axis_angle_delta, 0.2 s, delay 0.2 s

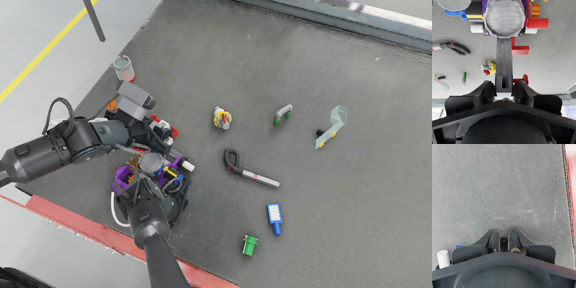R 308 -30 27, 23 -10 -97, -93 26 -25, 11. L 437 62 171, 68 -18 -72, 24 97 -1, 26. Camera 131 -195 760, 46 17 -87, 35 -94 0

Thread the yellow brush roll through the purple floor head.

right position: -0.1 0.1 0.2; rotation: 0.96 -0.25 0.16 0.7; gripper: 0.0
left position: 0.0 0.0 0.0; rotation: 0.24 -0.42 -0.87 0.1; gripper: 0.0
